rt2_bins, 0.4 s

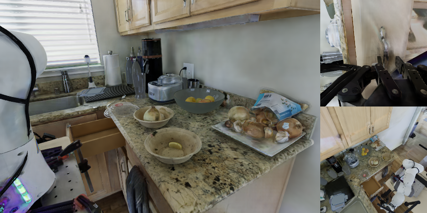R 85 513 -126, 96 -8 -27, -27 3 -96, 35. Camera 121 -493 402, 50 78 -36, 83 -55 -4

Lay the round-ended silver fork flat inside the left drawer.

0 126 128 129 128 128 128 152
